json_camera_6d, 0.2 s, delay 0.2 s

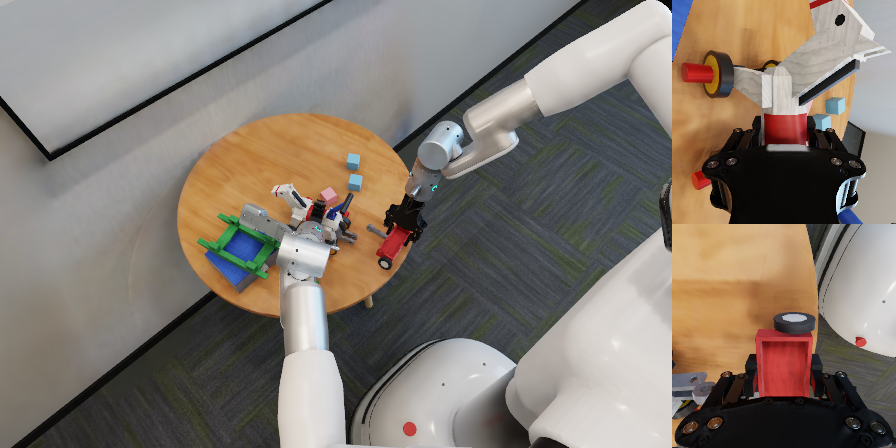R 142 24 999, -18 65 74, 84 48 -23, 39. L -44 -18 996, 3 -29 96, 29 -91 -28, 40. Camera 932, 0 -50 -86
{"right": {"position": [0.142, 0.024, 0.999], "rotation": [0.505, -0.582, 0.638, 0.845, 0.485, -0.226], "gripper": 0.039}, "left": {"position": [-0.044, -0.018, 0.996], "rotation": [-0.957, -0.284, -0.057, 0.288, -0.914, -0.285], "gripper": 0.040}}

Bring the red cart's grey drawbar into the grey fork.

{"right": {"position": [0.136, 0.049, 1.003], "rotation": [0.402, -0.788, 0.465, 0.915, 0.336, -0.223], "gripper": 0.000}, "left": {"position": [-0.044, -0.018, 0.996], "rotation": [-0.957, -0.285, -0.056, 0.288, -0.915, -0.284], "gripper": 0.000}}
